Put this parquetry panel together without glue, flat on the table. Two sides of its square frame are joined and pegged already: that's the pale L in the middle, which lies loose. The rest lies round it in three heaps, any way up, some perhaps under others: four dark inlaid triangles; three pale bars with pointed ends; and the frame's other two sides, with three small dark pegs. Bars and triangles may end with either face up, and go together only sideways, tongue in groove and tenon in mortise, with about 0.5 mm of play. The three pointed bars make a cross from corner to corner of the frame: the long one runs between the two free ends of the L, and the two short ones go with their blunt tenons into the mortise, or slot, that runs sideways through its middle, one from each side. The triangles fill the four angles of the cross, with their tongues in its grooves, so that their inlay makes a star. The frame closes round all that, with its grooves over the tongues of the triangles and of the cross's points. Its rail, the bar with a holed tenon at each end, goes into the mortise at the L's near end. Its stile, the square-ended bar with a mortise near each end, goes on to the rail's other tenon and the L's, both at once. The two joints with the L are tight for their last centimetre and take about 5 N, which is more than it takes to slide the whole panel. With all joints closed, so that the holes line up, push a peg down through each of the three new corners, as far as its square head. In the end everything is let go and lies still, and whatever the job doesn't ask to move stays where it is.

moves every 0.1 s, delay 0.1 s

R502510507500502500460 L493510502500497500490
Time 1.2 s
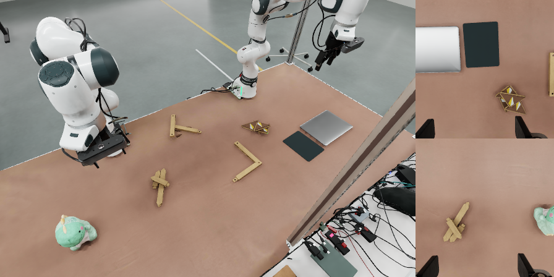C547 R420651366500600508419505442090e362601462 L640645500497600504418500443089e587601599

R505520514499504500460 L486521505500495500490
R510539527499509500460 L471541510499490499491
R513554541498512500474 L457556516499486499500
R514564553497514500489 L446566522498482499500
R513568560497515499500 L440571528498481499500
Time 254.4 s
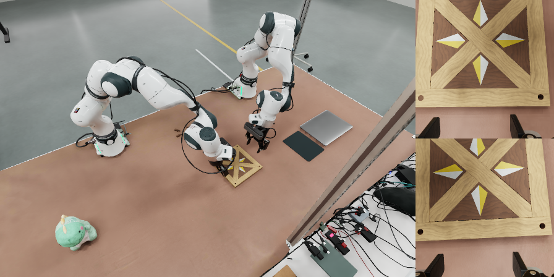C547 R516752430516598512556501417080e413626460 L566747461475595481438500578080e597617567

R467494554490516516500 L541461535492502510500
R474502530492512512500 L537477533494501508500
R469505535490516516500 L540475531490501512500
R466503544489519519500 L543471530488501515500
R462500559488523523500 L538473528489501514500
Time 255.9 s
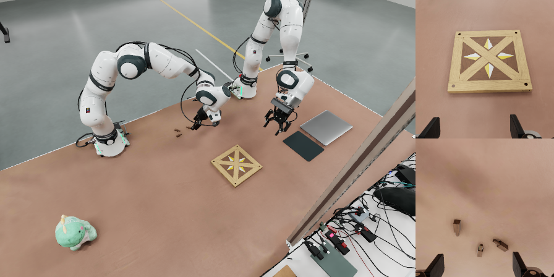C547 R475750513443581518477505403080e415627488 L588728473450578462439500579080e603607591

R493505530498513513500 L501499502
R500503514497508508500
R503501505496505505500 L499499498
R506501500496503504500 L499500498
R506501498496503503500 L499500498
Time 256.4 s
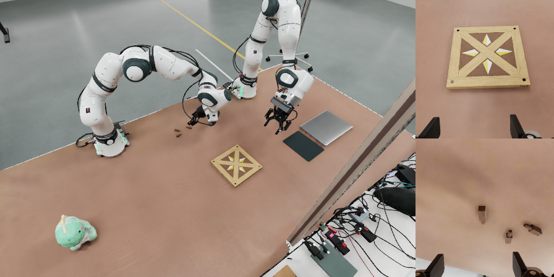C547 R472751521438575524468505405080e418631490 L588728474452579462439501579080e601606591

R506502498496503503500 L499500498
R505503497495503503500 L499500498
R505503497496502502500 L499500498
R504504497497501501500 L499500498
R503503496 L499500498
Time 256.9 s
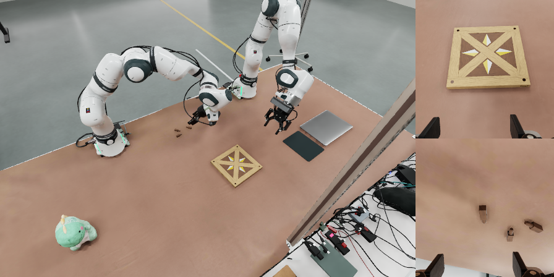C547 R473751522438574524466501406080e419633490 L588728474452579462439501579080e601606591

R501501496 L499500498
R500499496 L499500498
R499498497 L499500498
R499498498 L500500498
R498499499 L500500498
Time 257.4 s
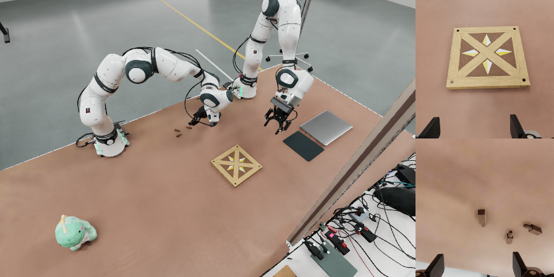C547 R474752521437574524465500406080e420634490 L588728474451579462439500579080e601606591

R498499499 L500499498
R498499499 L501499498
R498499499 L502499498
R498499499 L502499499
R498499500 L501500499
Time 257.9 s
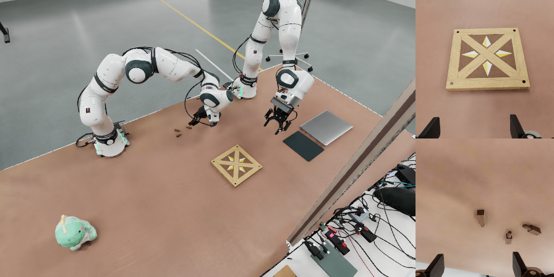C547 R474752521437574523466500406080e420634490 L588728474451578462439500579080e602606591

R499498500
hold
hold
hold
R498500499
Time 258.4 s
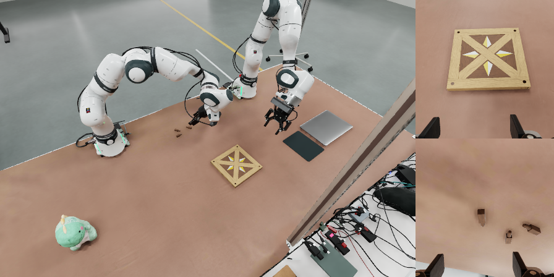C547 R474751521437575523466500406080e419633490 L588728473451578462439500579080e602606591

R498501499
R498501499
hold
hold
hold
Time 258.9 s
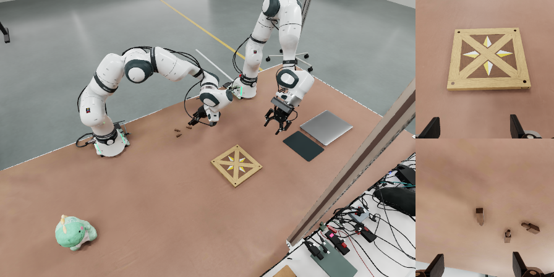C547 R473752520437574523466500406080e419633490 L588728473451578462439500579080e602606591

hold
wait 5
R497513502500498500460
R493522503500496500460
R492523503500496501460
R494527503501495501468
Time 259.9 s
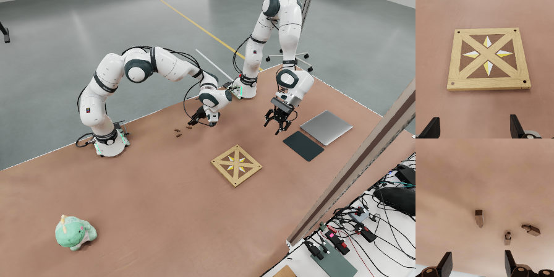C547 R471754521437575521467499406049e419634491 L588728473451578462439500579080e602606591

R497528502502496501483
R500527501502496500493
R500525501502497500500
R501518502502497500500
R501515503502497500500
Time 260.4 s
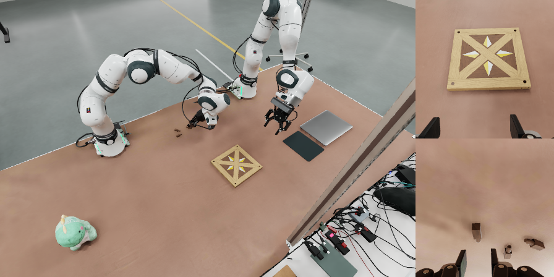C547 R470762521437575520468498405032e421636493 L588728473451578462439500579080e602606591

R502514503502497500500
R502514503502498500500
R502513502502498501500
R502514502502498501500
R503515502503498501500
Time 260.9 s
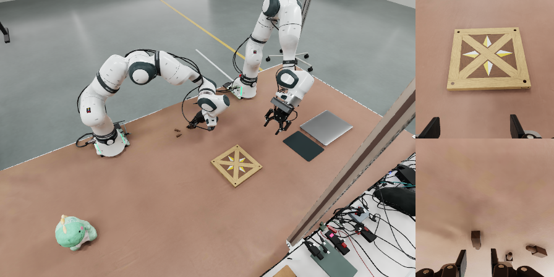C547 R469764521437575519469498405032e421637493 L588728473451578462439500579080e602606591

R504514503503498500500
R504512503503498500500
R504509504503498500500
R504507504503498501500
R504506504503498501500
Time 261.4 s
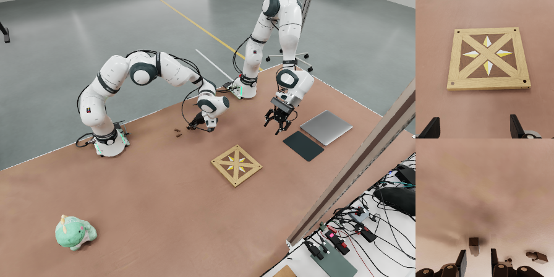C547 R469766520437575519470498405032e422639493 L588728473451578462439500579080e602606591

R505506503
R504504502
R503502501
hold
R499497500
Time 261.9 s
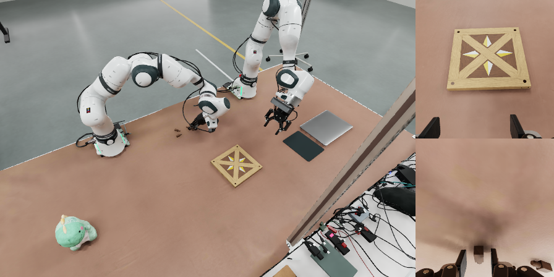C547 R471769521436574520471500404032e424641493 L588728473451578462439500579080e602606591

R499496500
R498497501
R498498501
R498498500
R498499500
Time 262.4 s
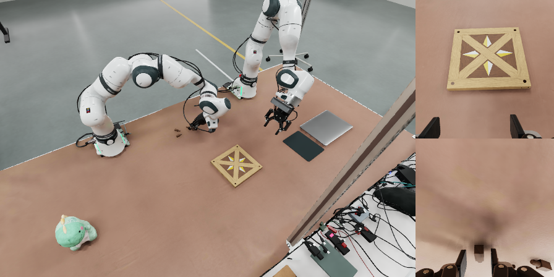C547 R470768521435574520471500404032e424641493 L588728473451578462439500579080e602606591

hold
hold
hold
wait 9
R501500500499500499468
R501500500499500499468
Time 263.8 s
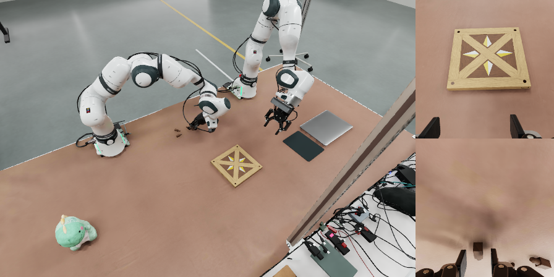C547 R470768521435574520471500404031e424641493 L588728473451578462439500579080e602606591

R501501500499501499469
R501502500499501499484
R501502499499501499490
R501501499499501500490
R501488499500500500490
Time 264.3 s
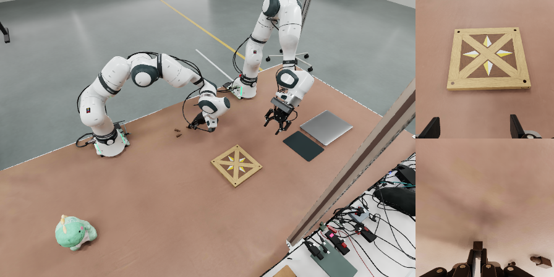C547 R470767522436574520471500404010e423639493 L588728473451578462439500579080e602606591

R501475499
R503454497499502498490
R503437494499505497490
R512438480494516488490
R520447467491526480490
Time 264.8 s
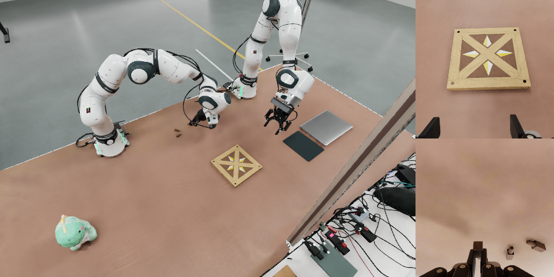C547 R474755520441578521465499406010e417632491 L588728473451578462439500579080e602606591

R525466456486534473490
R524481452483539471490
R523492453479541473490
R523497455476541475490
R526499455471540479490
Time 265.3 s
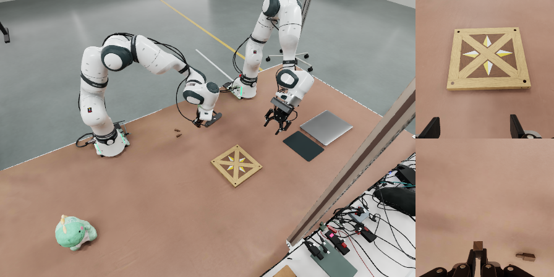C547 R488747500486598516423500436010e401615487 L588728473451578462439500579080e602606591

R530499455469540482490
R534499456468539486490
R528499468476527490490
R534500464474528492490e519519526
R541502456469531495490e533534537
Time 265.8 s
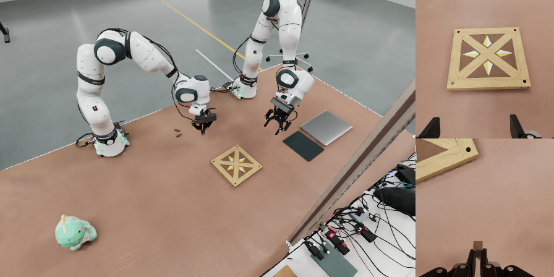C547 R495746486504598483403500478010e397614492 L588728473451578462439500579080e602606591

R548502447463537497490
R554502443459539502490
R557502445457538505490
R550504460466526505490
R546517467470522506490
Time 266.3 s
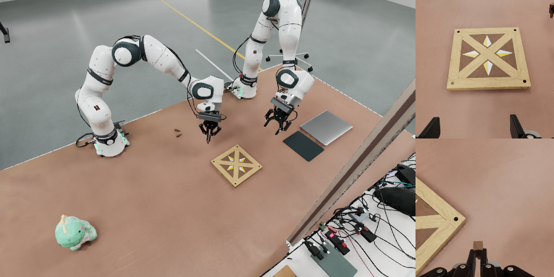C547 R506744467483583447404498527010e410630503 L588728473451578462439500579080e602606591

R538526471475521507490
R529524478482516507490
R524528487489510505490
R516531496495505503490
R509522503498503502490
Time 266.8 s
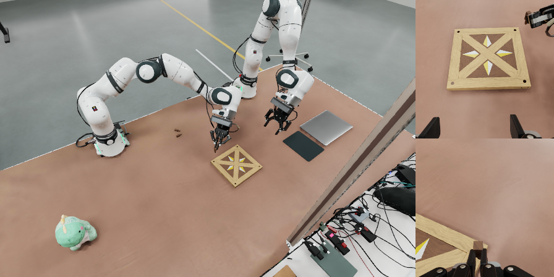C547 R514752457468568434410501544010e425654507 L588728473451578462439500579080e602606591

R504513507
R502506508
R501504507
R500505505
R499507504
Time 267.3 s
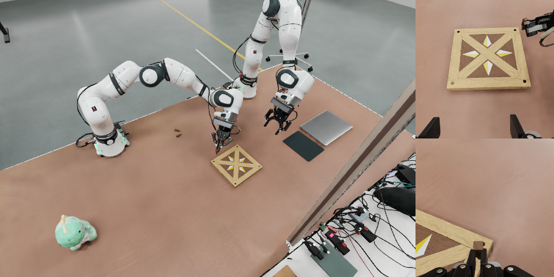C547 R515753458467567434411501545010e427660506 L588728473451578462439500579080e602606591

R501507503
R502507502
R503505501
R502502500
hold
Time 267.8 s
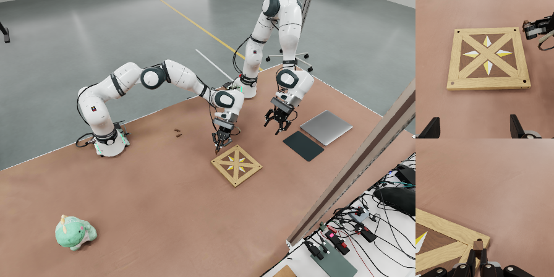C547 R515755459466567434411500546010e428662505 L588728473451578462439500579080e602606591

R500498501
R499497501
R499498500
R498498500
R498499500
R498499500
R498499500
R498499500
R498499500
R498499500
R498499500
R498499500
R498499500
hold
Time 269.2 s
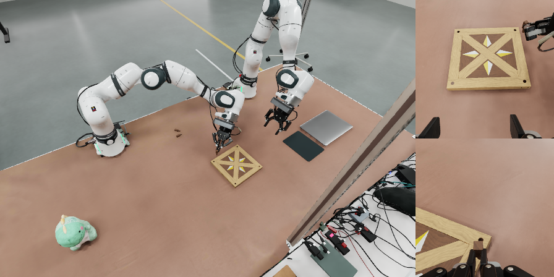C547 R516755459466567434411500546010e428662505 L588728473451578462439500579080e602606591

hold
hold
hold
hold
hold
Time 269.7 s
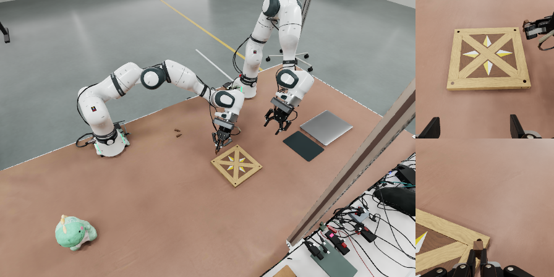C547 R515755459465567434411499546010e428662505 L588728473451578462439500579080e602606591

hold
R498502492
R494505484
R492506478
R490506476
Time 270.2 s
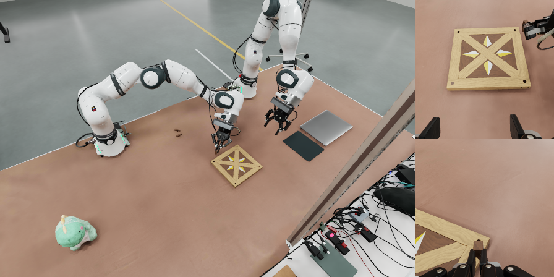C547 R514757457465568435411499546010e428661505 L588728473451578462439500579080e602606591

R491503478
R494501485
R497501489
R499502491
R500503492
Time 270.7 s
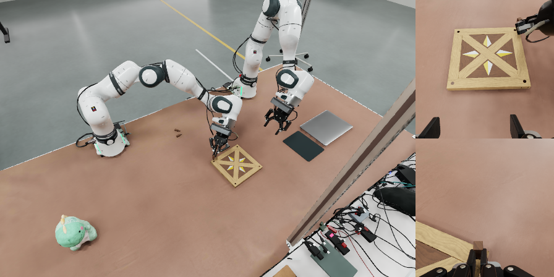C547 R511759452465568436412499547010e427658505 L588728473451578462439500579080e602606591

R501502493498498499490
R502500494498498499490
R502499496
R503497496
R503497496
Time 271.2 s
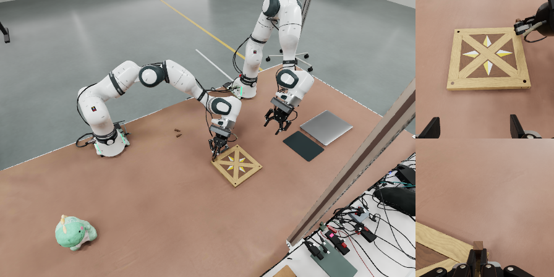C547 R510761451465569436411499546010e427658505 L588728473451578462439500579080e602606591

R503498496
R502499496
R501500497
R501501497
R501502497
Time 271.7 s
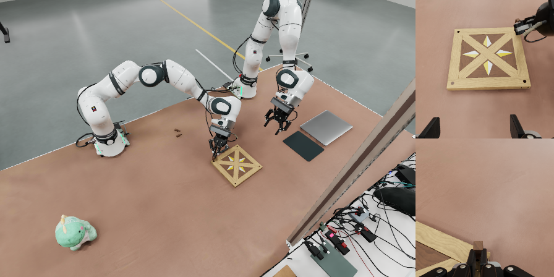C547 R510760451466568435411499546010e427658505 L588728473451578462439500579080e602606591

R501504498
R501505498
R502505498
R502504498
R502504498
R502504498
R502504498
R502504499
R502504499
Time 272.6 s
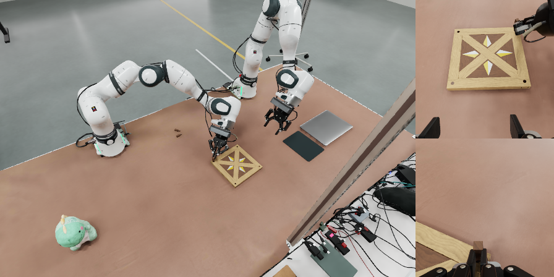C547 R510761450466568435411499545010e427658505 L588728473451578462439500579080e602606591

R502504500
R502504500
R502504500
R502504500
R502504500
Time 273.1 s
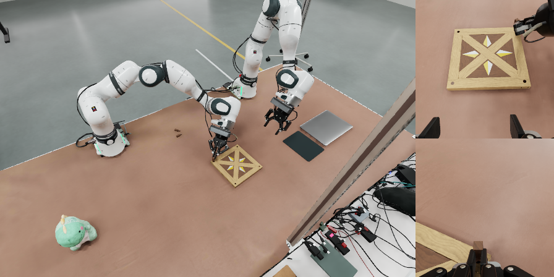C547 R510761450466567434411500545010e427659505 L588728473451578462439500579080e602606591

R503501501
R505499503
R506499503
R507499504
R508499504
R507500504
R506500503
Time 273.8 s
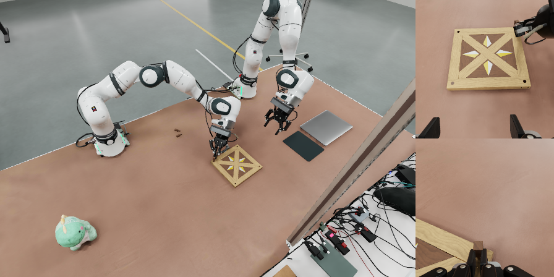C547 R512761451467567433410501544010e427660506 L588728473451578462439500579080e602606591

R506500503
R504500503
R503501502
R501502502
R499502501
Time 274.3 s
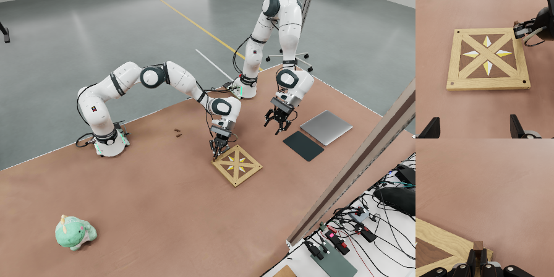C547 R512762451467566433411500545010e428661506 L588728473451578462439500579080e602606591

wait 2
R500499501
R500498501
R500498501
R500498502
R500498502
R500498503
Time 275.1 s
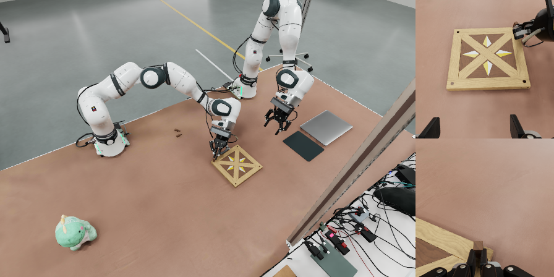C547 R512763450467566433411501545010e428661505 L588728473451578462439500579080e602606591

R500498503
R500498503
R499499503
R499499502
R499500502
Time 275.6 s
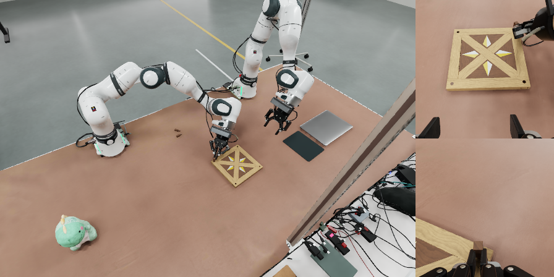C547 R512762451467568434411500546010e428661505 L588728473451578462439500579080e602606591

R499500502
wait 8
R499503499
R500506499
R500508499
R500511499
R501514498
R501515497
R502513496
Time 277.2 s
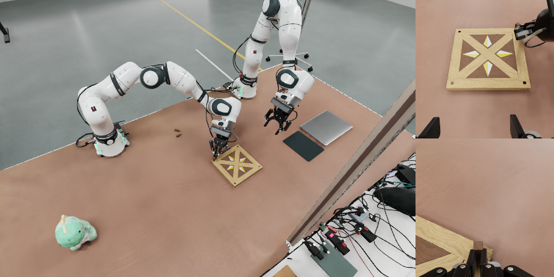C547 R511764452466568435411500546010e428661505 L588728473451578462439500579080e602606591

R502512496
R502510496
R502509495
R502509495
R503508495
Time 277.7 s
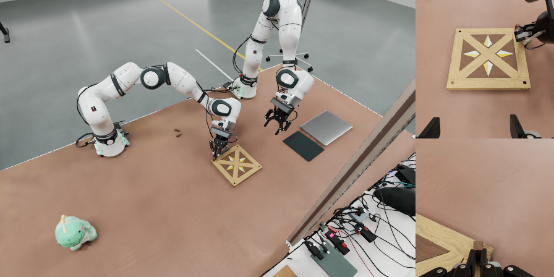C547 R511765452466568435411499546010e428662505 L588728473451578462439500579080e602606591

R503508496
R503508495
R503508496
R502508496
R502508495
R502508495500500500528 L500500500500500500460
R502508496500500500528 L500500500500500500460
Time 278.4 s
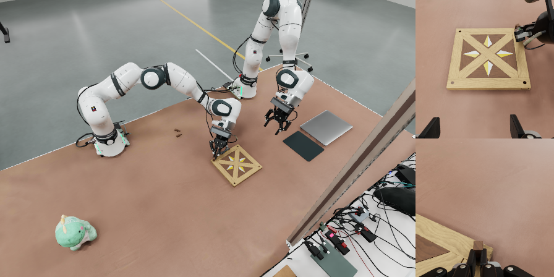C547 R511765452466567434411499546010e428662505 L588728473451578462439500579079e602606591

R502508496500500500528 L500500500500500500460
R504507496499499499518 L500500500500500500469
R506499500499499499506 L500500500500500500486
R508490505 L500500500500500500492
R509480510
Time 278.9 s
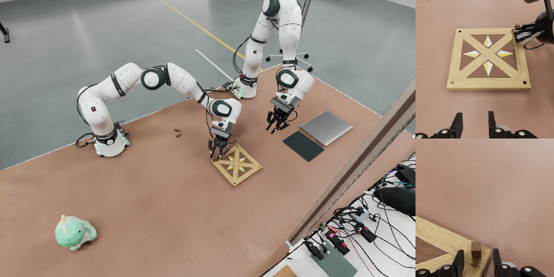C547 R511765452465567435411499546038e428662505 L588728473451578462439500579032e602606591

R508470514
R505454511
R502440508
R498428501501497499500 L488502503502500498500
R496421496502494499500 L477504505503500495500
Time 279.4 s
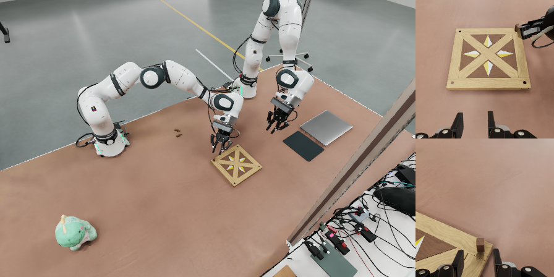C547 R515753457466568435411500546038e426657505 L587728474451578462439500579031e601606591

R488436485507484498500 L454509511507500491500
R482457483508483499500 L462509510506500491500
R472475477514473497500 L453511514508500486500
R464490472519464498500 L447512517509500483500
R459498468524456498500 L436514520511500481500
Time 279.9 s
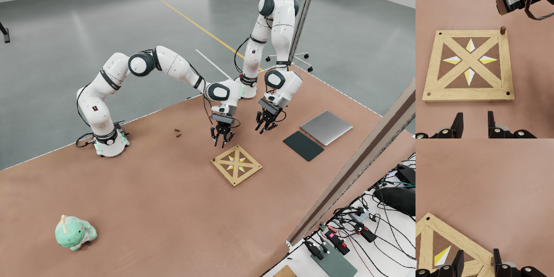C547 R517738450486577438403502524038e417637501 L569732477455584470441497581031e595605589

R450501469527452502500 L428514521511500480500
R447501472528450504500 L427514520510500480500
R450498474525448506500 L428513518509500480500
R458496480521450506500 L429512515508500482500
R469494491515462503500 L453507507505500488500
